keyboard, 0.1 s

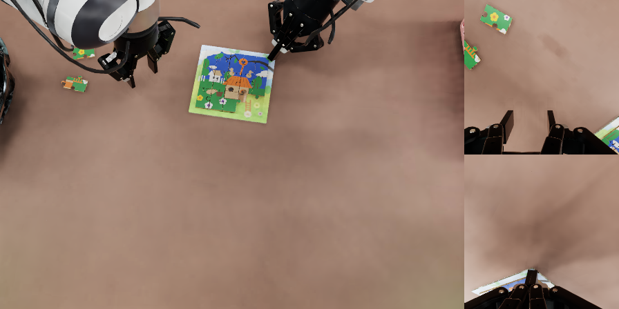R 93 848 502, -45 83 -34, 70 10 -71, 0. L -157 818 443, -7 100 -5, 79 9 61, 46. Camera 866, 1 94 33, 100 -1 0

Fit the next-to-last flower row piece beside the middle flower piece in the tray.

L> a18 f1 w3 q5
